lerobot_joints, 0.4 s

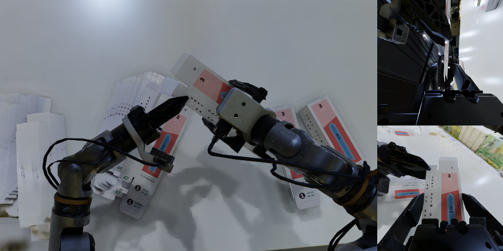R joints -61 -62 32 -25 75 56 -1, 335 -49 158, 60 56 -57, 77 -60 22, 74. L joints -31 30 -4 3 58 -49 -8, 340 17 159, 51 -85 13, 25 0 -97, 28. Camera 102 13 916, 25 -1 -97, -3 -100 0
{"right_j1.pos": -61.4, "right_j2.pos": -62.3, "right_j3.pos": 32.0, "right_j4.pos": -24.6, "right_j5.pos": 75.5, "right_j6.pos": 55.7, "right_j7.pos": -0.7, "right_grip.pos": 90, "left_j1.pos": -31.5, "left_j2.pos": 29.6, "left_j3.pos": -4.3, "left_j4.pos": 3.3, "left_j5.pos": 57.8, "left_j6.pos": -48.9, "left_j7.pos": -8.2, "left_grip.pos": 34}

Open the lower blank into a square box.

{"right_j1.pos": -61.4, "right_j2.pos": -62.2, "right_j3.pos": 32.0, "right_j4.pos": -24.8, "right_j5.pos": 75.5, "right_j6.pos": 55.6, "right_j7.pos": -0.7, "right_grip.pos": 77, "left_j1.pos": -33.7, "left_j2.pos": 28.2, "left_j3.pos": -5.5, "left_j4.pos": 6.2, "left_j5.pos": 59.8, "left_j6.pos": -48.9, "left_j7.pos": -6.2, "left_grip.pos": 23}
